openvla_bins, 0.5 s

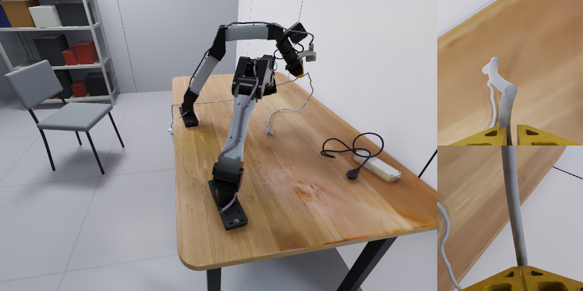R 258 -294 1149, 35 -7 93, -16 -99 -1, 0. L 391 -335 1084, 63 64 44, -28 71 -65, 5. Camera 585, 1 -82 -57

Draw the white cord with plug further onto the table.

128 128 128 128 128 128 1 128 128 129 129 127 128 0
